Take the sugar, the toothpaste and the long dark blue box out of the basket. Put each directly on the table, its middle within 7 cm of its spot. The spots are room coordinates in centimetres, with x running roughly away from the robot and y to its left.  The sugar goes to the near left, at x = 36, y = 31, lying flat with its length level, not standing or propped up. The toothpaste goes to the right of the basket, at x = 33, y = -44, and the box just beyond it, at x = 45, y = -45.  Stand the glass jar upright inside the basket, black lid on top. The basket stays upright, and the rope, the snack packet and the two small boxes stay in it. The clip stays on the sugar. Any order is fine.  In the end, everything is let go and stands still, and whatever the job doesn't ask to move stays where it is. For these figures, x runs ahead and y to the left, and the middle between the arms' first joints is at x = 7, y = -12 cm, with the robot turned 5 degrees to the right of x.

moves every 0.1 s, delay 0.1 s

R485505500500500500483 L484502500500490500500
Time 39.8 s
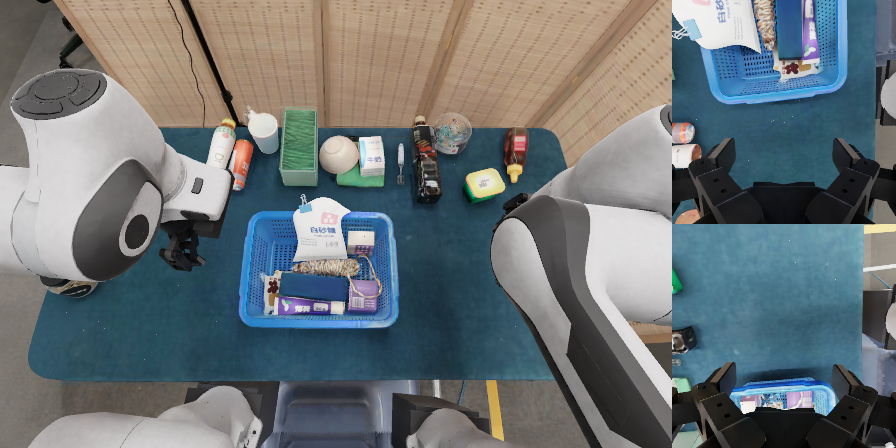C567 R571640289498600501488501401084e560555171 L445640297499600499489499401085e435556179

R469511500500500501483 L468504499500480500500
R447519500500500501484 L445507499500465500500
R430526500500500502500 L428510498500455500500
R421532499 L418513497500450501500
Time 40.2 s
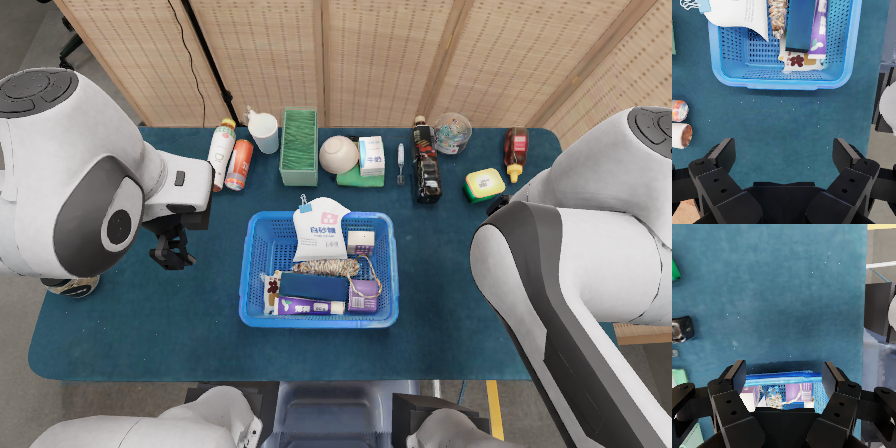C567 R563641289497600501489501401068e561555171 L437640297500600499510499400085e438556179

R419534499 L415515497500448501500
R420535500499501502500 L417517498500447501500
R420536502498501503500 L418518500499447501500
R421537503498501503500 L418518501499447500500
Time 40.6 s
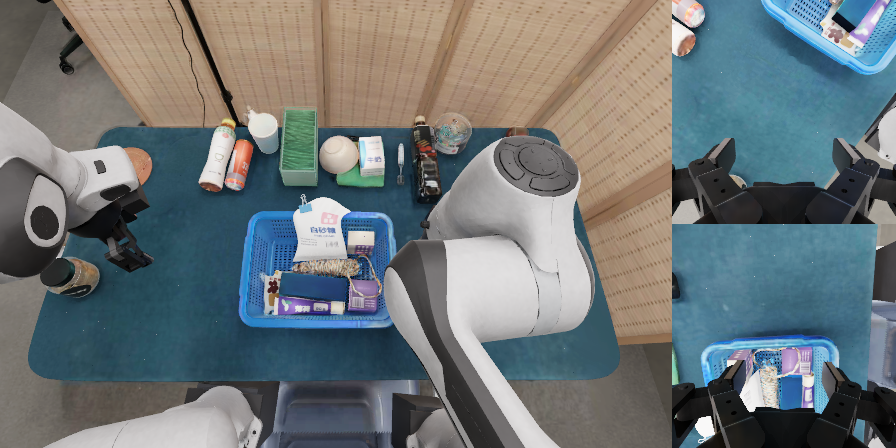C567 R541648289497600503491502400068e562555172 L415642296500600500552500415085e445556181

R421538504497501503500 L417517502498447500500
R421540504497501503500 L415516504498446500500
R420541504496501503500 L414517504497446500500
R421545505496501503500 L415521504497447500500
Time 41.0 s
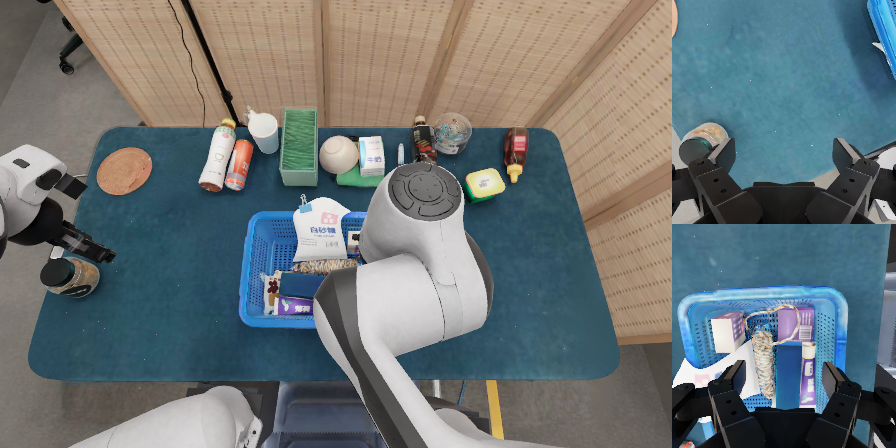C567 R516658288495600504493504400068e560551183 L389646294500600502592500460085e446551192

R422548505496501503500 L417526504497447500500
R431546505496501503500 L420533504497447500500
R441544504496502503500 L423539504498447500500
R456536505496502502500 L426546504498447499500
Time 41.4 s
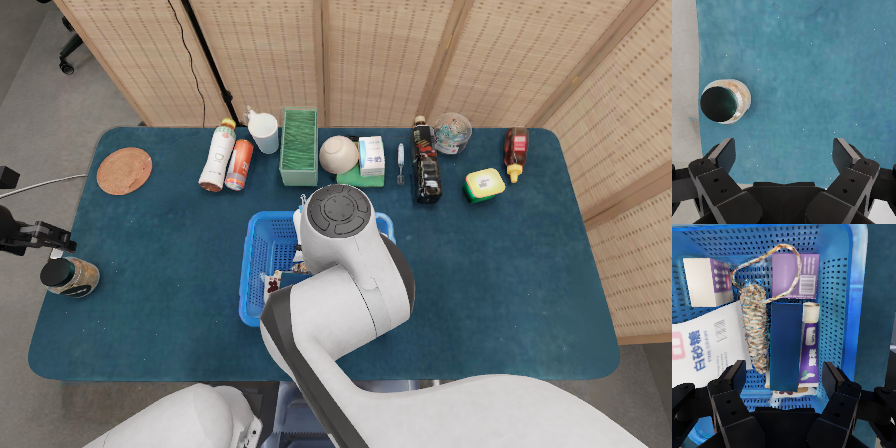C567 R497668288493600504494503400068e555548198 L369650294500600502600500506085e442548205

R467530506497501501500 L429551504498447499500
R480520506 L439550505499452498500
R488512505 L447547506500458498500
R494507504 L459538507500467498500
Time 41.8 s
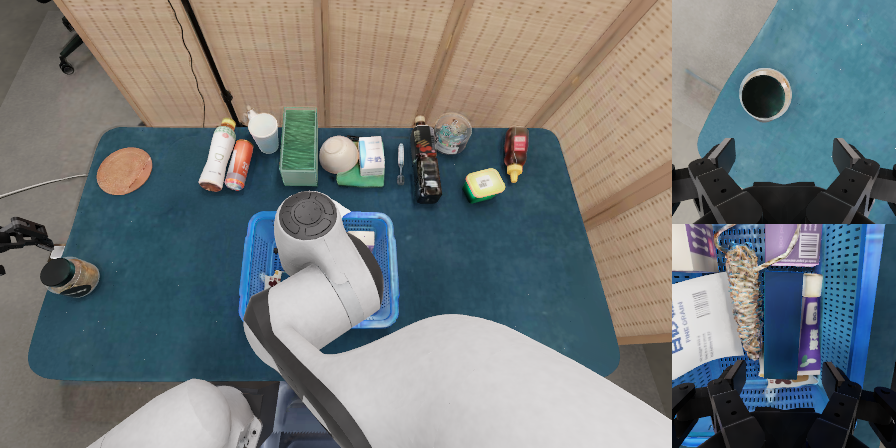C567 R485677288491600501494500400068e551548212 L347664293499600500581501559085e429548222

R497504503 L467529506500473499500
R498504502 L478518506501482499500
R499504501 L487510505501489499500
R500503501 L493505504501494499500
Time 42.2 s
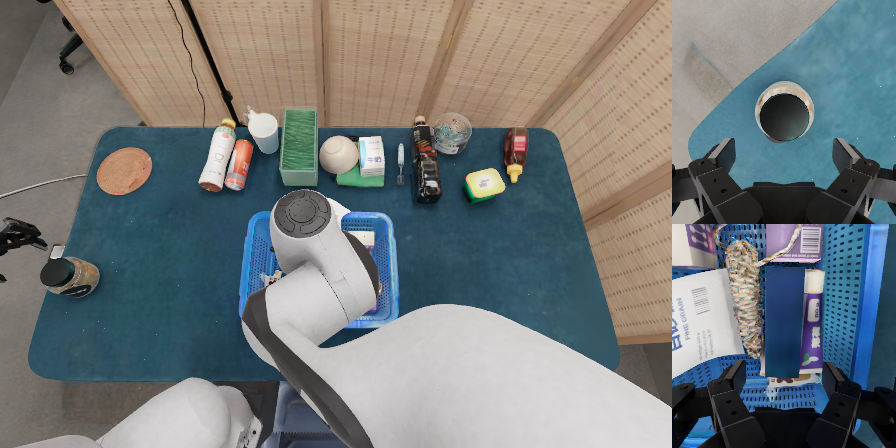C567 R484678289491600501493500400068e550549214 L338672293500600499564501577085e421551231

R501502501 L496503503501496500500
L497503502501496500500
L498503502501496499500
L498503502501497499500
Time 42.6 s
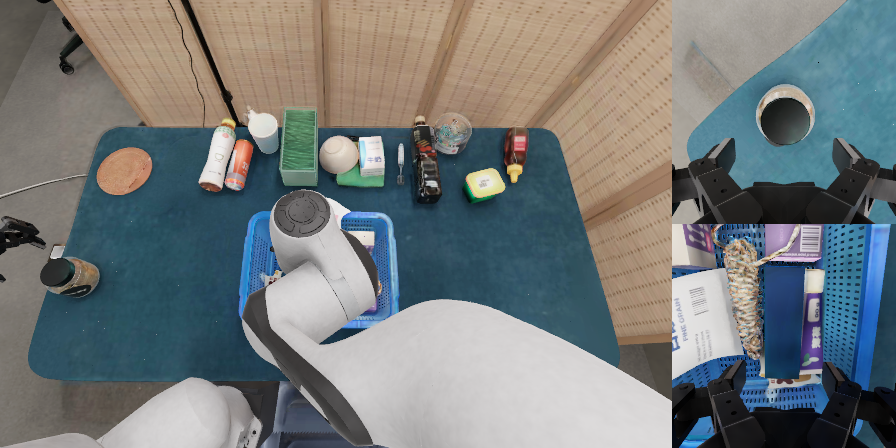C567 R484679289491600500492500400068e550549215 L338672294500600499562501578085e420551231

L498503501
L498503501
L498503501
L499502502
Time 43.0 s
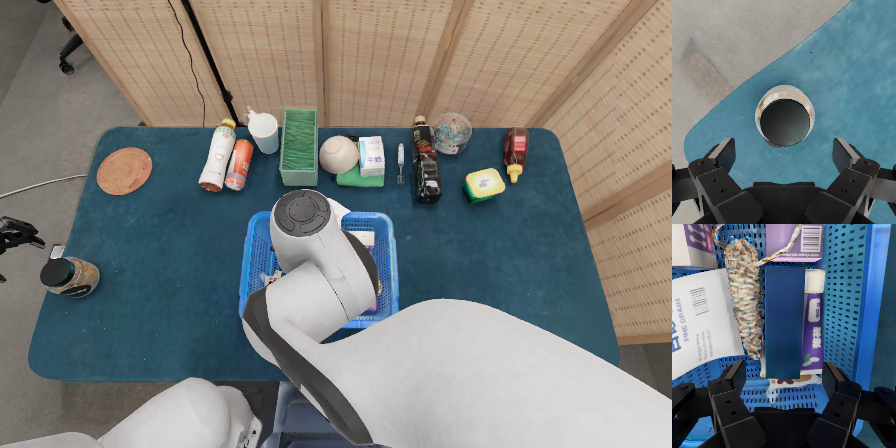C567 R484679289491600500492500400068e550549215 L337673294500600500561500580085e420551232

hold
hold
hold
L501499500
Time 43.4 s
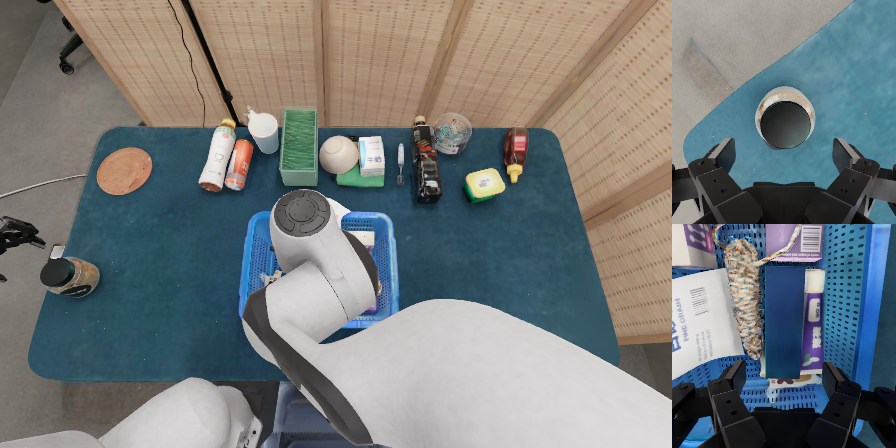C567 R484679289491600500492500400068e550549215 L337673294500600500560500580085e419551232

hold
L502499500
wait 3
R500512500
R499525500
R498535500
R497543498499502500500
R496543497498503501500
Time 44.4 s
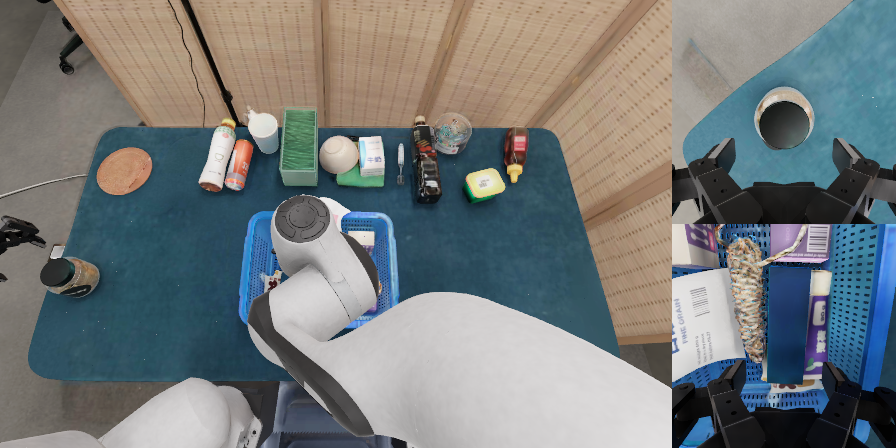C567 R484683290492600502494502400068e550550219 L337673294500600500561500580085e419551233

R495539498498503501500
R496533499
R497528500
R497524501
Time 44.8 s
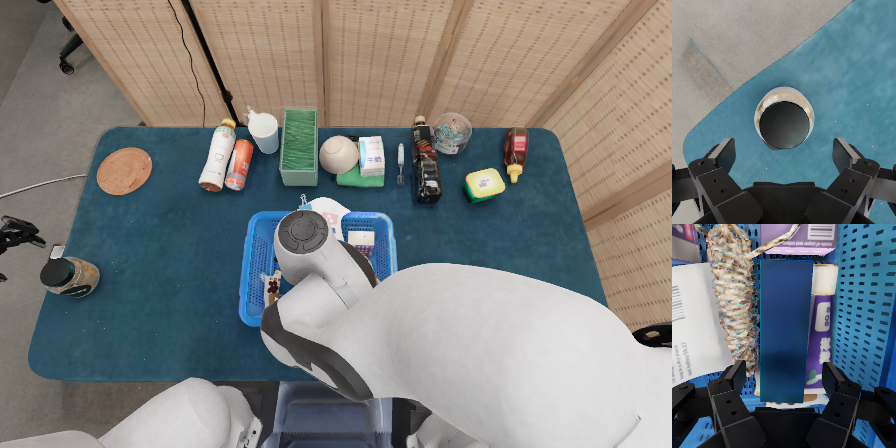C567 R483693289492600501493501400068e548552229 L337673294500600500561500580085e419551233

R497521501
R496519501
R495517500
R495516500
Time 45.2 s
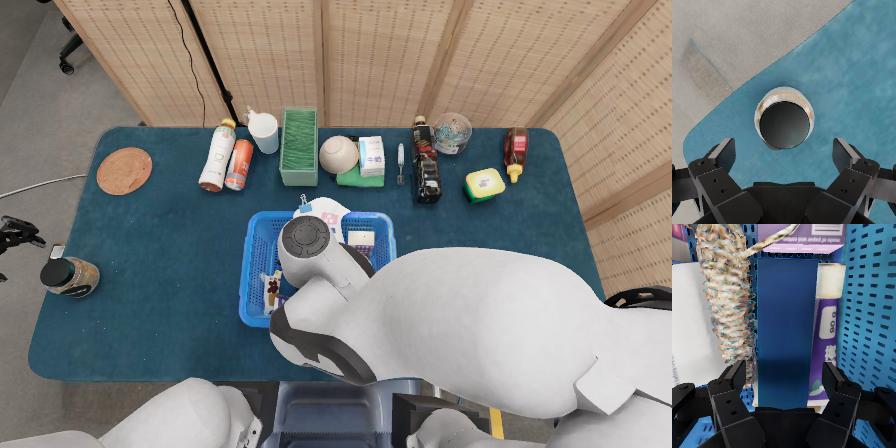C567 R484698289491600501493500400068e547554234 L337673294500600500561500580085e419551232

R495515500
R496514501
R496513501
R496510501
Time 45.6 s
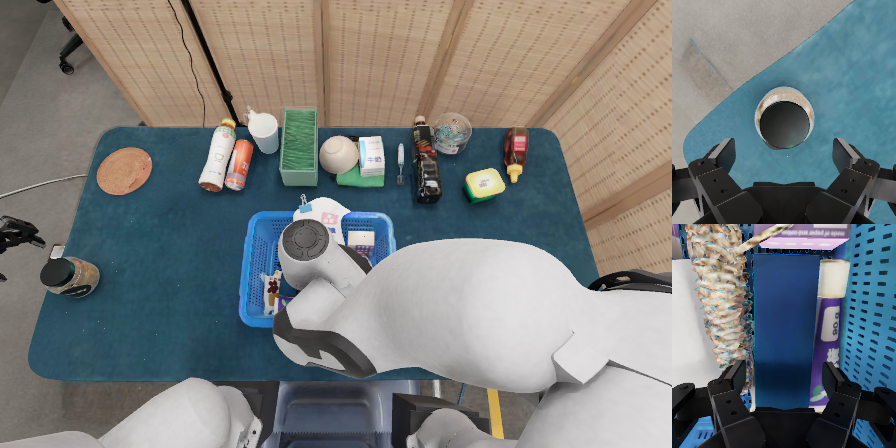C567 R483701289491600501493500400068e546555237 L337673294500600500561500580085e419551232

R496508501
R496506500
R497505500
R497505500
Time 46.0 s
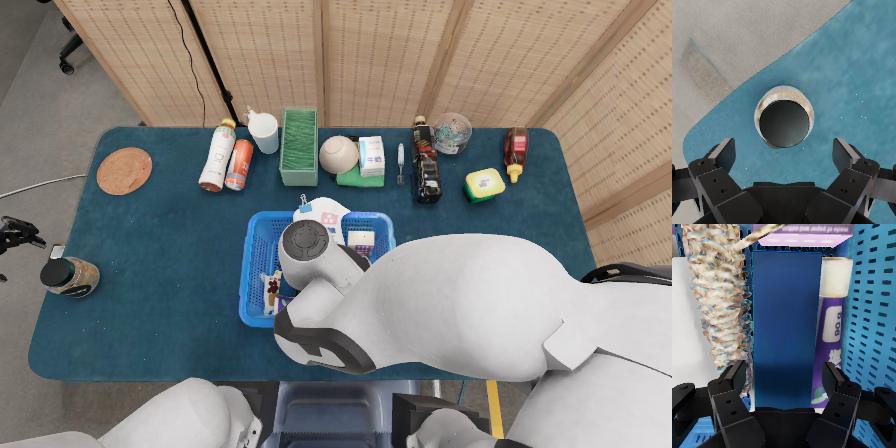C567 R483702289491600501493500400068e546556238 L337673294500600500561500580085e419551232

R498505501
R498504501
R498504500
R499503500
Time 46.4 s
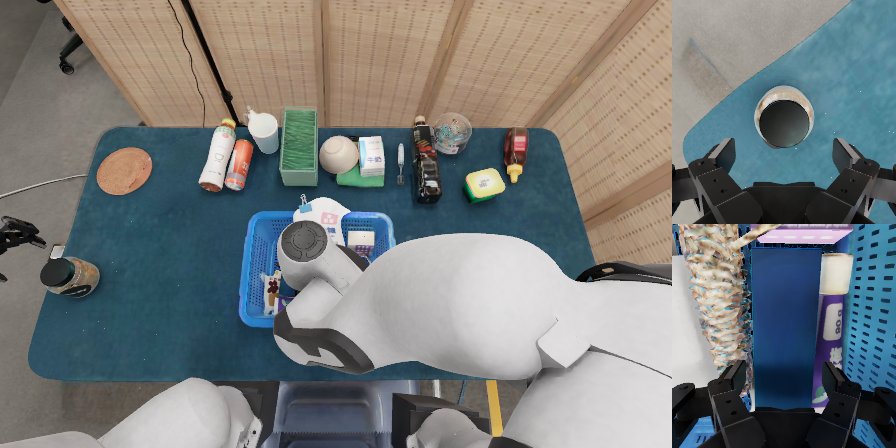C567 R482703289491600501492500400068e545556239 L337673294500600500561500580085e419551232

R500503500
R502502500
R502502499
R503502499
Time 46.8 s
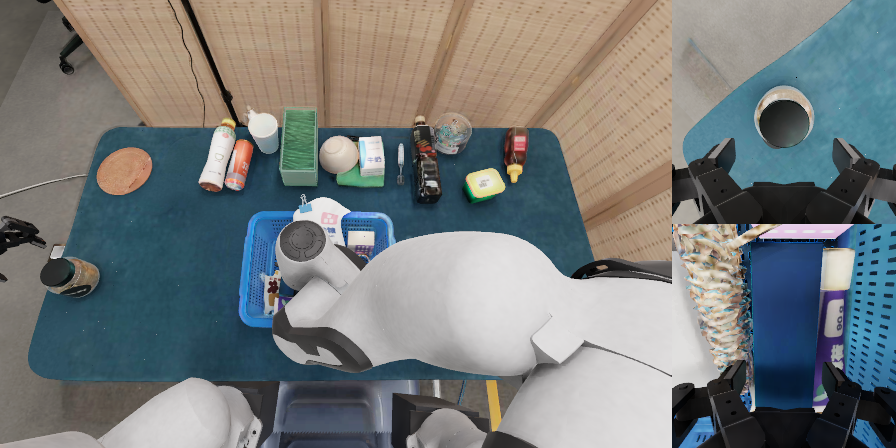C567 R482703290491600501491500400068e545557239 L337673294500600500561500580085e419551232

R503502499
R503501499
R503501499
R502501499
R502501498
R501501498
R501500498500499500460
R501500498500499500460
R501500498500499500460
R501500498500499500460
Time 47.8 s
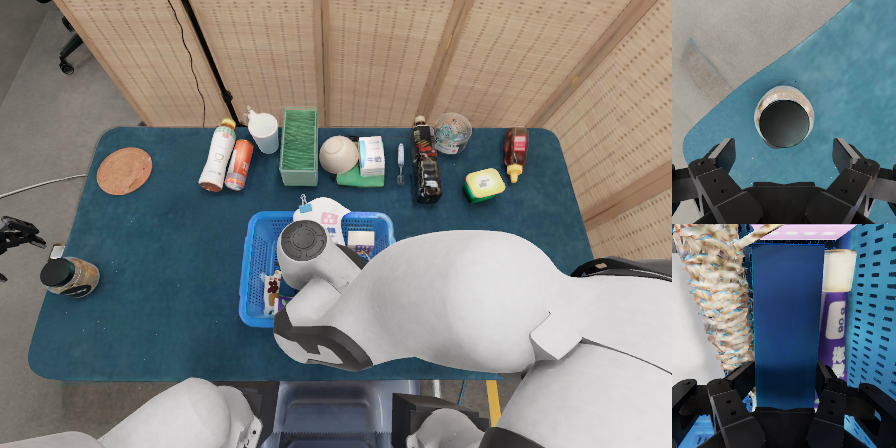C567 R482704290491600501491500400049e545557239 L337673294500600500561500580085e419551232

R501500498500500500460
R501500498500500500460
R501500498500500500460
R501500498
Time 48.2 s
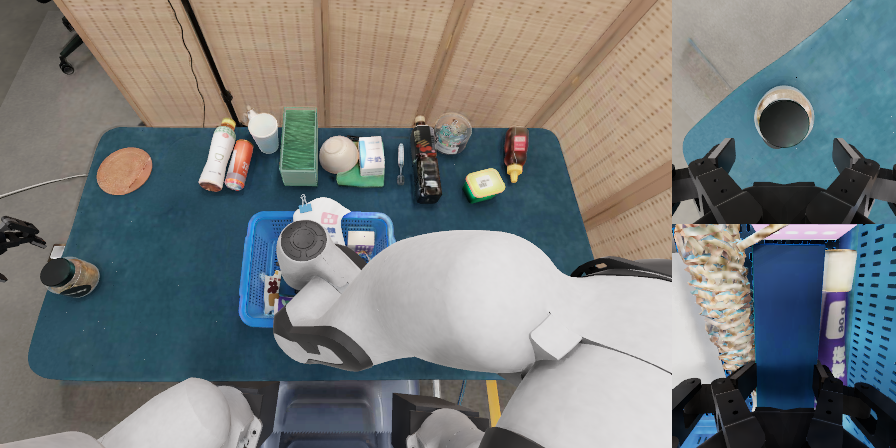C567 R482704290491600501491500400046e545557239 L337673294500600500561500580085e419551232

R501500498
R501500498
R501500498
R501500498
R501500498
R501492498
R501484498
R500469498
R500454498
R500431499
R500412499501499499460
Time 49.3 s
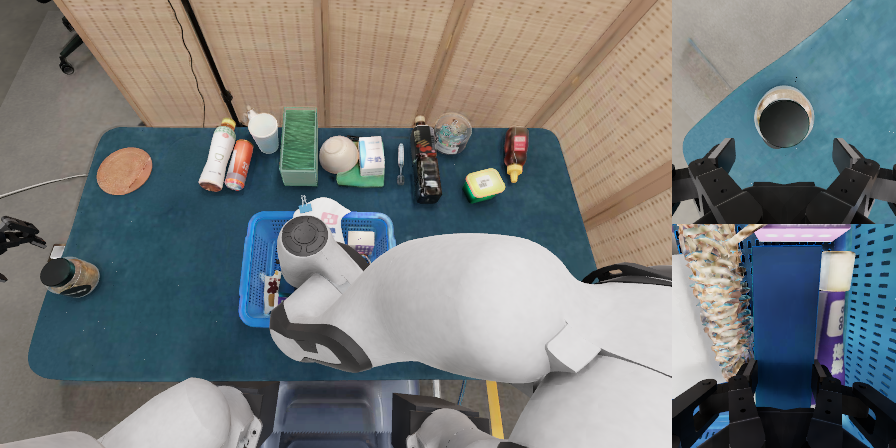C567 R482700289490600499491498400044e547555236 L337673294500600500561500580085e419551232

R513401501502499499460
R526396503504498499460
R550414505505498500490
R569435506504498500490
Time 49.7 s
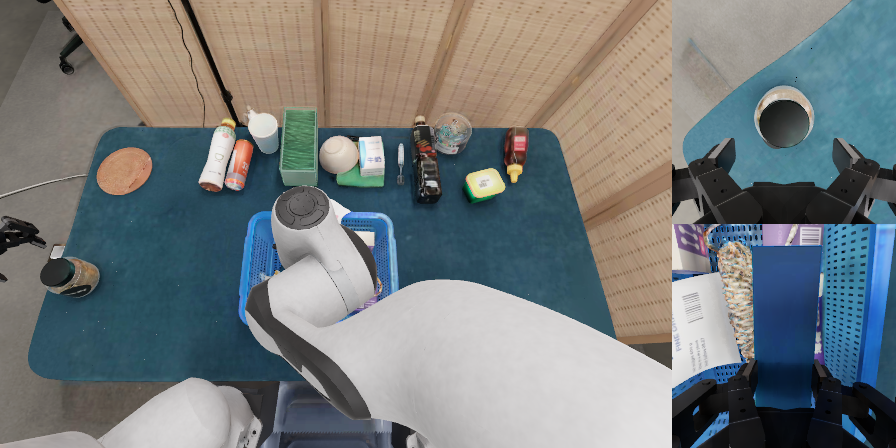C567 R487679290493600497492496400044e550549217 L337673294500600500561500580085e419551232

R583460505504498500490
R589477503502498501490
R587485502502497502490
R584486502502497502490
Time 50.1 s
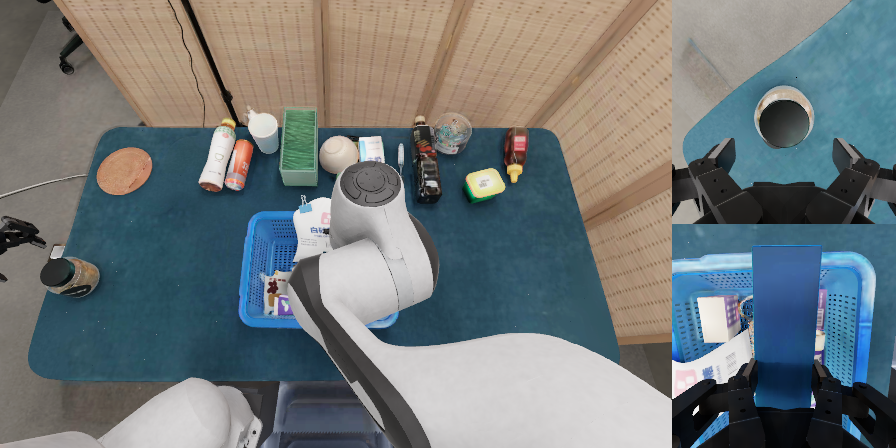C567 R512670293497600498493498400044e556548201 L337673294500600500561500580085e419551232

R582485503503497502490
R582483504503497501490
R584483505504496500490
R584484506504496499490
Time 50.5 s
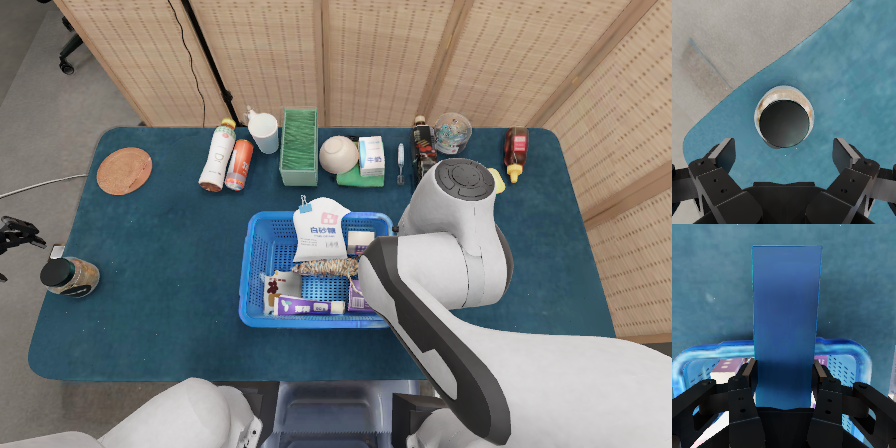C567 R539672294496600497494496400044e558548196 L337673294500600500561500580085e419551232

R582494506504495499490
R579504507504495499490
R562523508504495499490
R546541510504496499490
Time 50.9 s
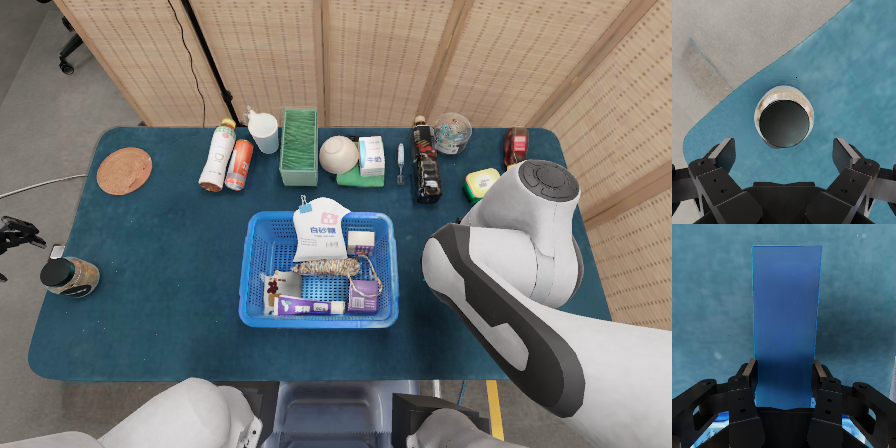C567 R565674295498600497497497400044e560548198 L337673294500600500561500580085e419551232

R525550511503496499490
R512553511501496499490
R506546513501496499490
R505537514502497499490
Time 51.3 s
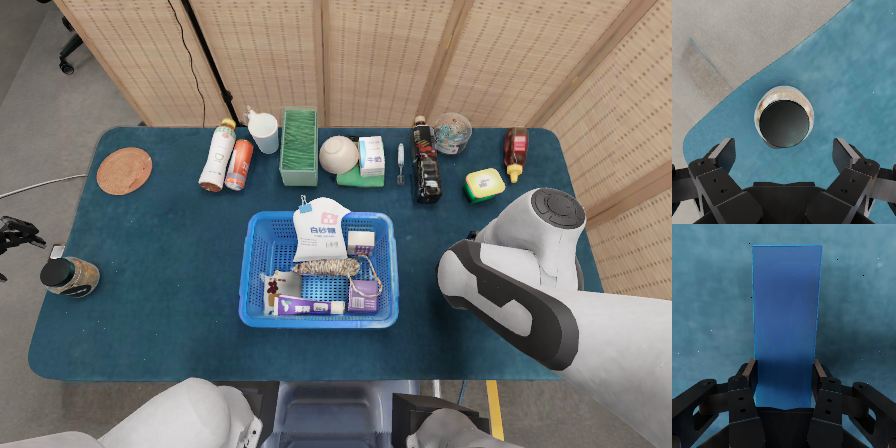C567 R575690294499600498499498400044e563548210 L337673294500600500561500580085e419551232

R505527515503498499490
R505520516503498500490
R505513516503499500490
R504509517503499500490
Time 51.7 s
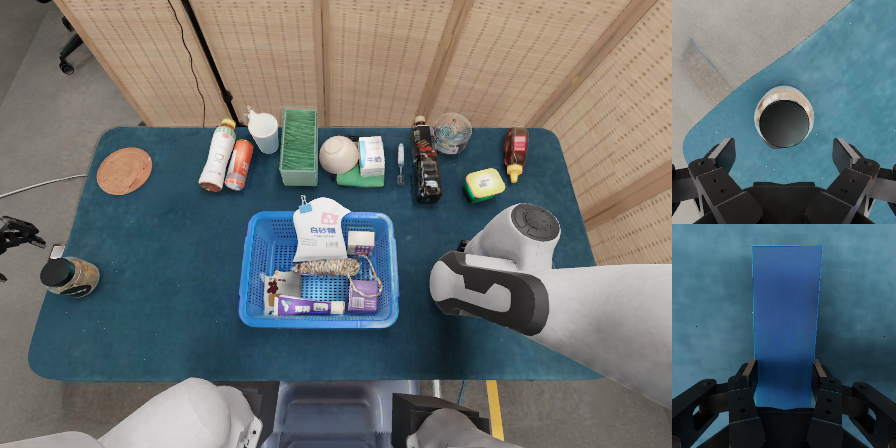C567 R575701293500600497500497400044e565549224 L337673294500600500561500580085e419551232

R505506518503499499490
R505504519504499499490
R505502519504499499490
R504502519504499500490
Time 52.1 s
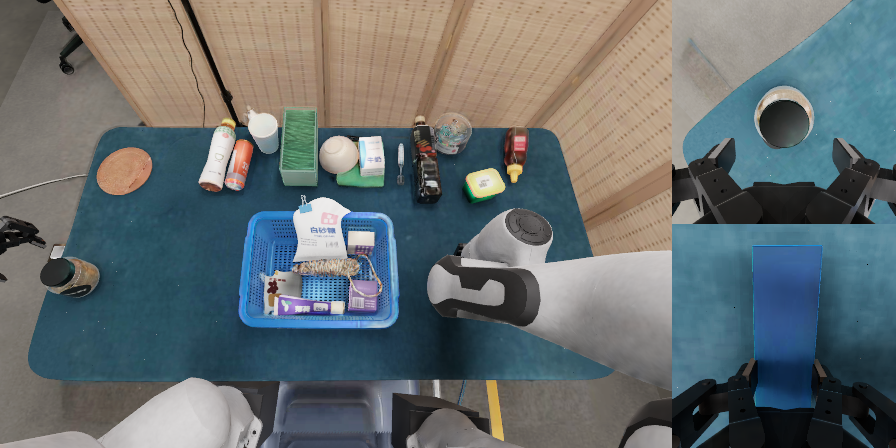C567 R575705292500600496501496400045e566551229 L337673294500600500561500580085e419551232

R504502519504500500490
R504502519504500500490
R504502519504500500490
R504502519504500500490
R504502518504500500490
R504502518504500500490
R504501515
R504501515
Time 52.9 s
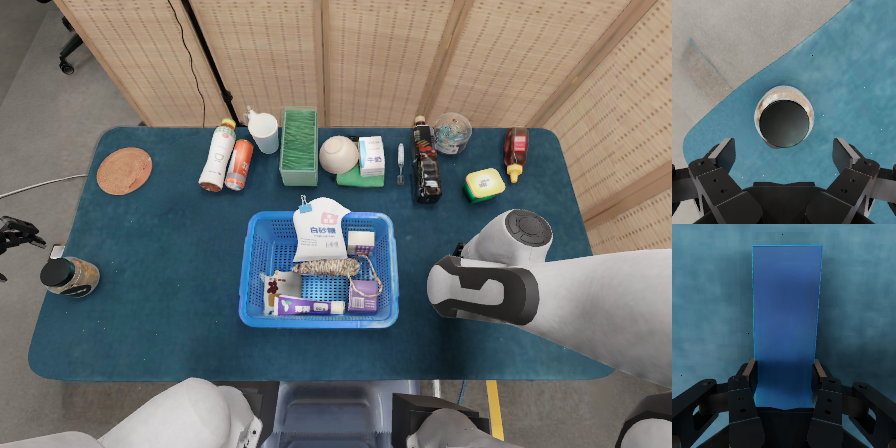C567 R575705293500600498501498400044e566551229 L337673294500600500561500580085e419551232

R504501515
R504501515
R504500515
R504500515
R504500514
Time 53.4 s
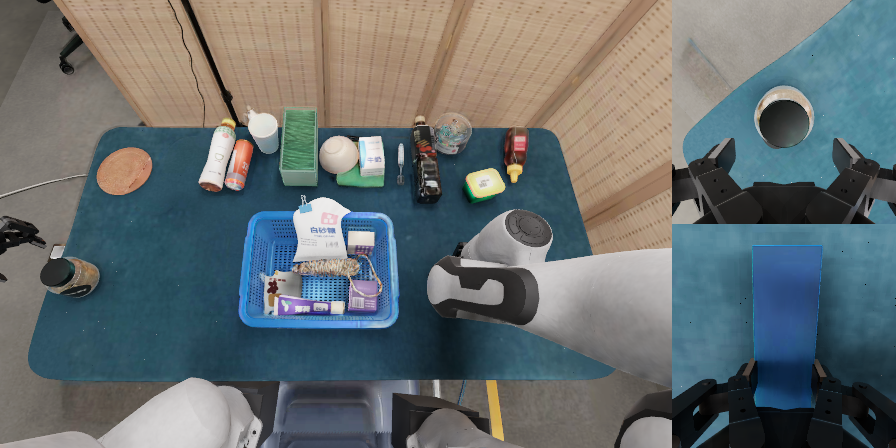C567 R575705294500600498501498400044e566551229 L337673294500600500561500580085e419551232

R503500512
R502499508
R501498505
R500498504
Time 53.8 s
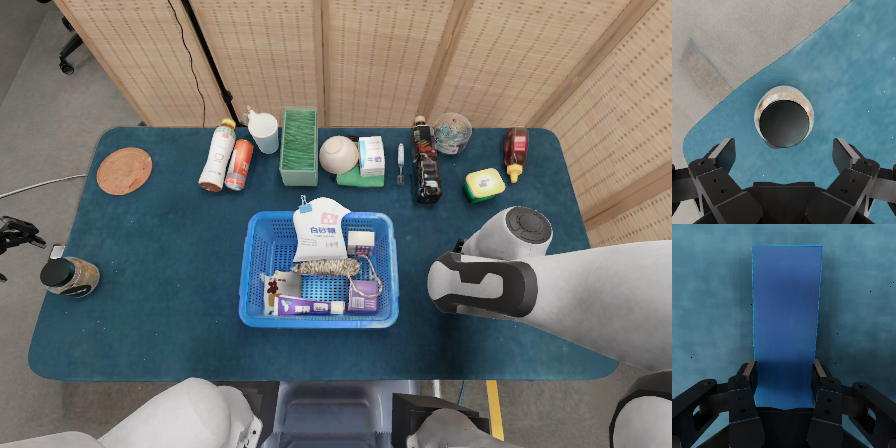C567 R576706296500600500501500400044e567552232 L337673294500600500561500580085e419551232

R500500500
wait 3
R500500500500500500521
R500500500500500500521
R500500500500500500521
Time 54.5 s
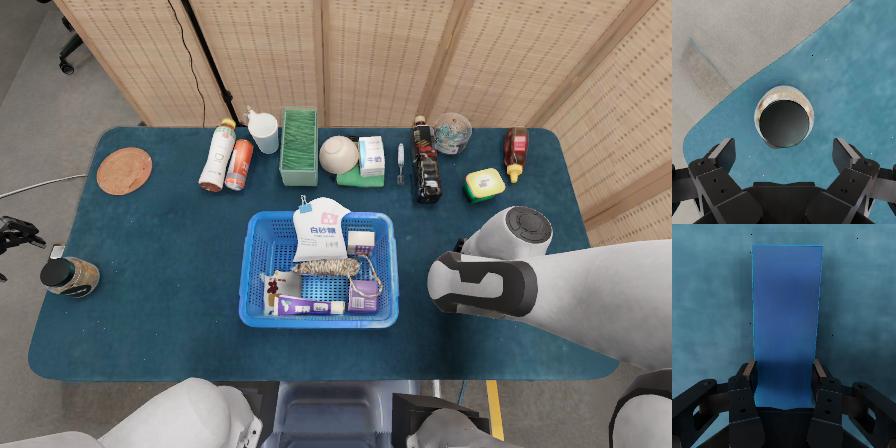C567 R576706297500600500501500400047e567552232 L337673294500600500561500580085e419551232

R500500500500500500515
R500498499
R499495499
R499494499
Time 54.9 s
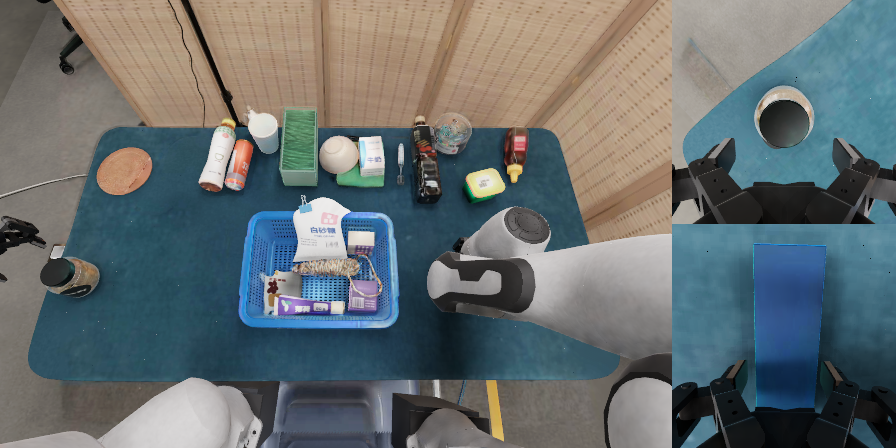C567 R576708297500600499501499400065e567552234 L337673294501600500561500580085e419551232

R499494499
R499494498
R499494498
R499494498
R499495498
R499485497
R499476496
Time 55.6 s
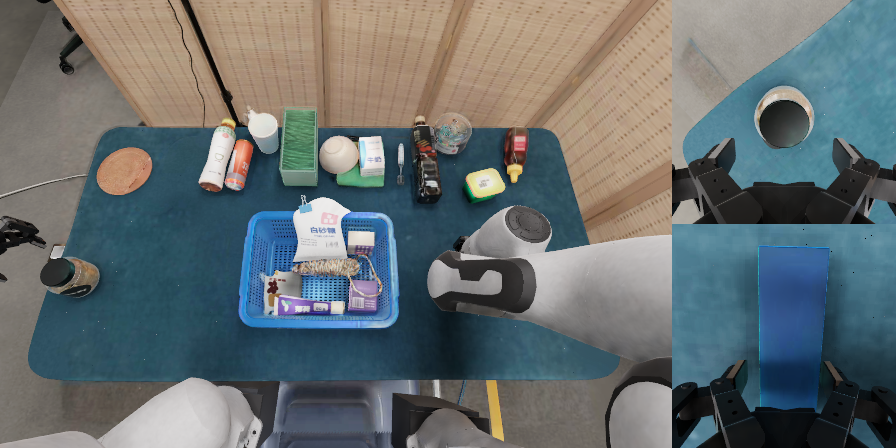C567 R576707298500600500501500400065e567552232 L337673294501600500561500580085e419551232

R496457496
R494442496
R480428495
R466421494500500500500
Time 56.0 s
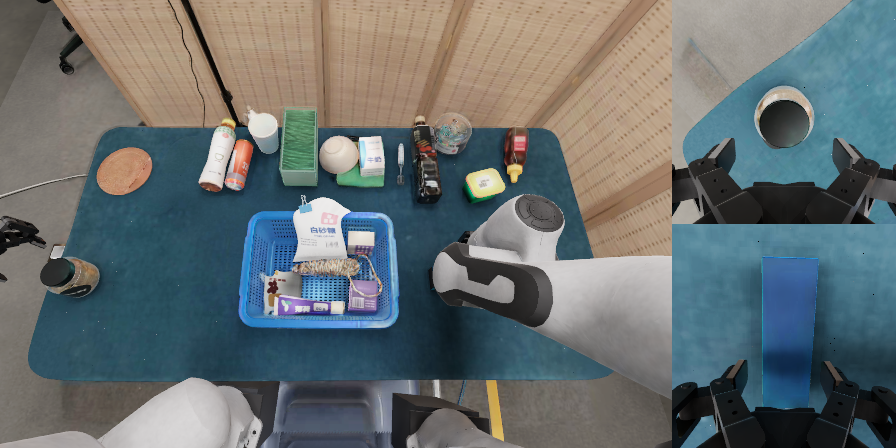C567 R576696297500600498501498400065e565549221 L337673294501600500561500580085e419551232

R443430492497501500500
R427442491494502500500
R414464491492503500500
R408482492490504501500
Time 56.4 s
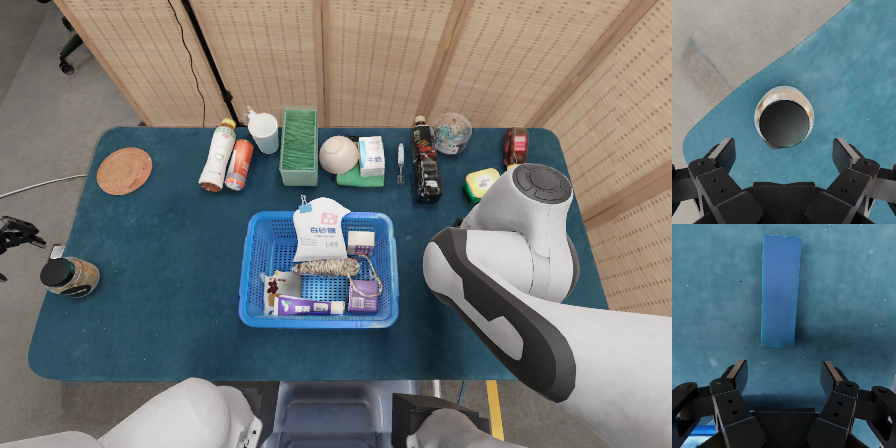C567 R565677295501600496503496400065e560548200 L337673294501600500561500580085e419551232

R407495493489504501500
R407501494488504501500
R407506497488504501500
R405509499487504501500
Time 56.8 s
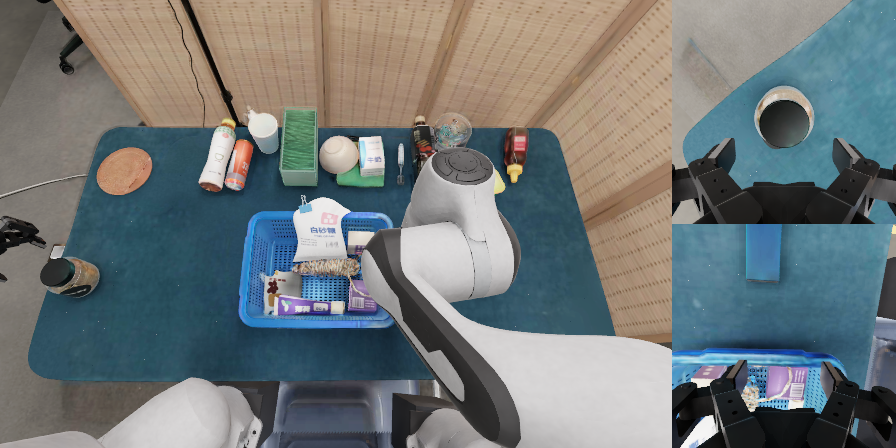C567 R536669290502599487503487401065e558548197 L337673294501600500561500580085e419551232

R404518500486505501500
R403526501485505501500
R413534502486505501500
R424539503486505502500
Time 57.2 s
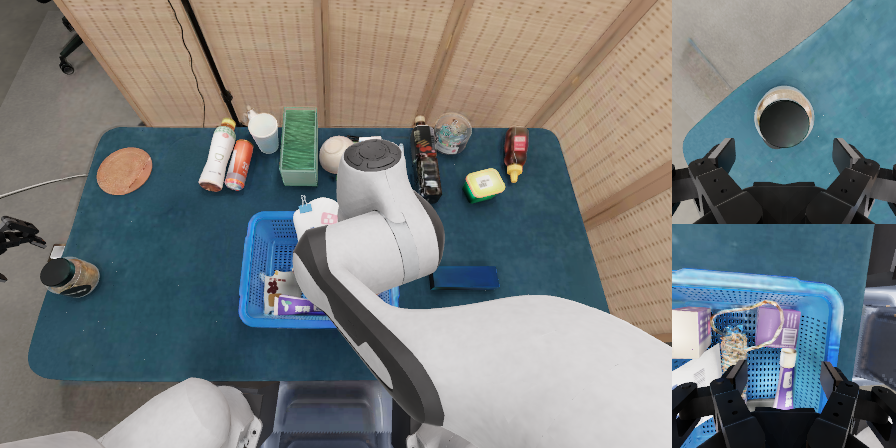C567 R511671288502598479503479402065e555548208 L337673294501600500561500580085e419551232

R441538504488505502500
R454535505490505501500
R468526506493505501500
R478518505496504500500
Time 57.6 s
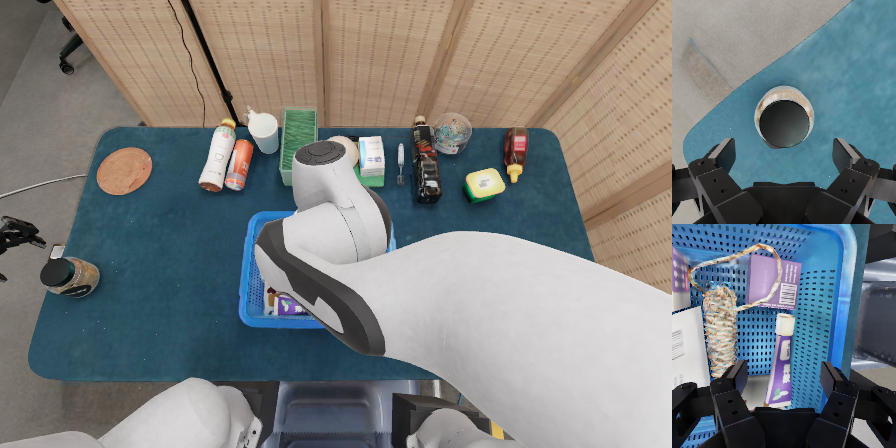C567 R496678287501595470503470405065e551550224 L337673294501600500561500580085e419551232

R485512504498504500500
R488509503499504500500
R489508502499503499500
R489509502499503499500
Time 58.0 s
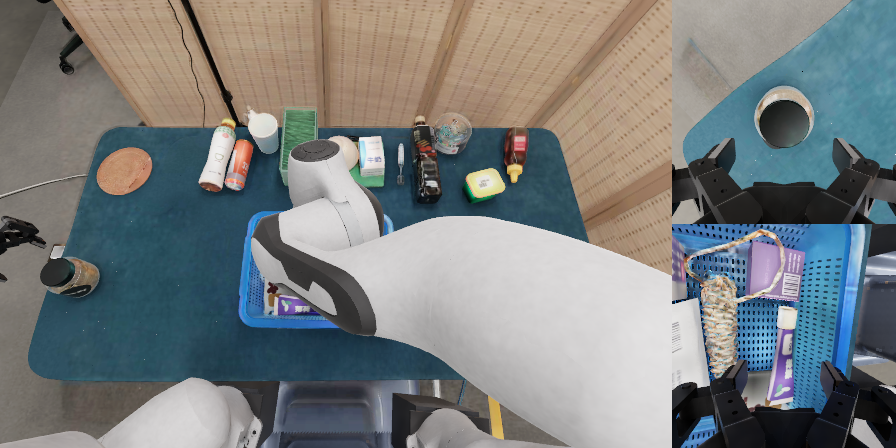C567 R494680288500595468502468405065e550551228 L337673294501600500561500580085e419551232

R490509502
R492509502
R496507503
R499504503
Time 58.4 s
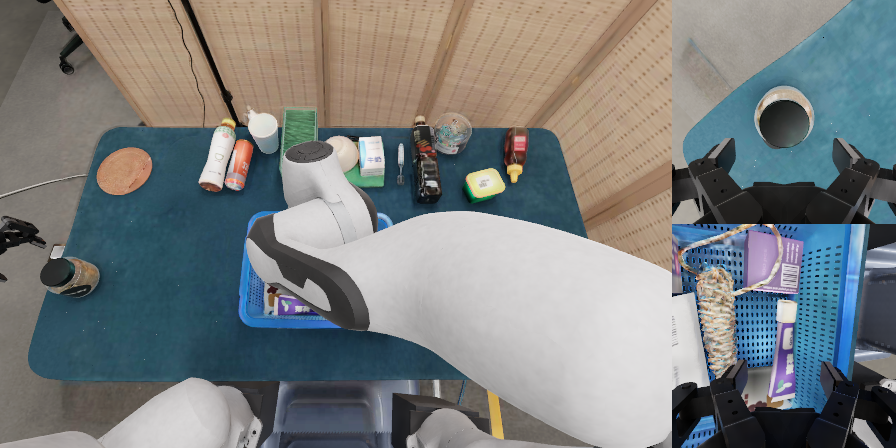C567 R492682288500594467500467406065e550552230 L337673294501600500561500580085e419551232

R502501502
R503498502
R504497501
R503497500
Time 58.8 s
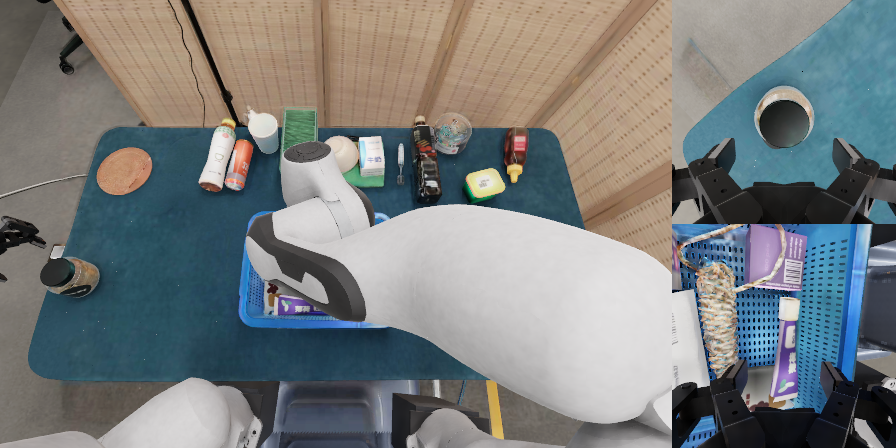C567 R491683289500594466500466406065e549553232 L337673294501600500561500580085e419551232

R503497499
R503497499
R503497499
R503497499
R503497499
R504508493501500500475 L502515499
R504519487501500500475 L504529497
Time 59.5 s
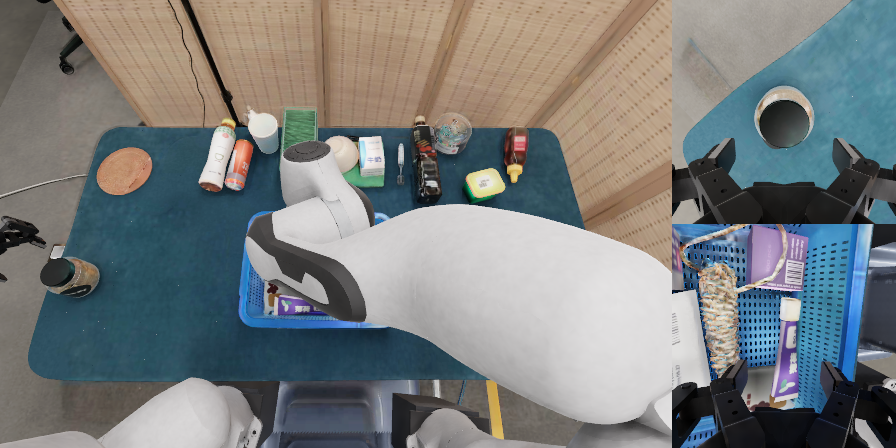C567 R491683289500594467500467406064e549553232 L337673294501600500561500580085e419551233

R504523485501499500477 L505534497
R504533480500499500492 L504542498
R501538479 L503544500
R499541479499498501500 L502542502
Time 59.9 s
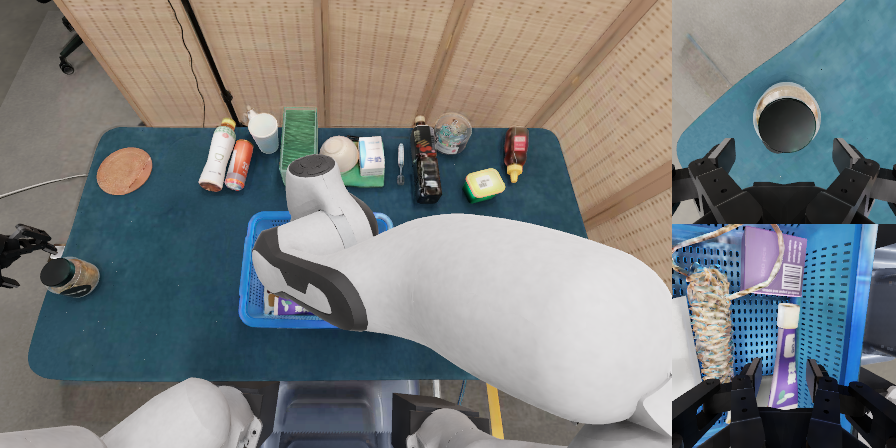C567 R493688286500595468499468405040e549553232 L338682292501600498561501579085e416553236

R497535484 L502531503503499501500
R496533488 L502524504503499501500
R495531492 L503518505503499501500
R495529494 L503514506504499501500
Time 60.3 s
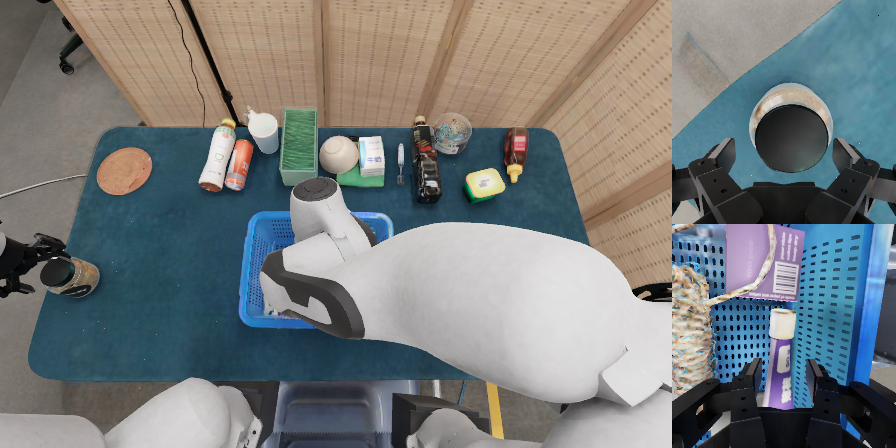C567 R494696281501595468500468405040e548554235 L338691292501600497562502579085e413556240

R495528494 L504513506504499500500
R495524494 L504511505504499500500
R496521495 L504509504503499500500
R496520497 L503506505503498501500
